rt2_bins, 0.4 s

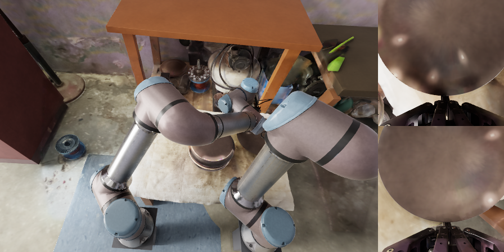R 424 -444 29, 0 1 -100, 90 -43 -1, 0. L 538 -207 27, -1 -1 -100, -90 43 1, 0. Camera -119 42 951, 57 1 -82, 5 -100 2

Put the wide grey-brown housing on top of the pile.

0 128 128 130 128 128 128 255 128 128 129 128 128 128 254
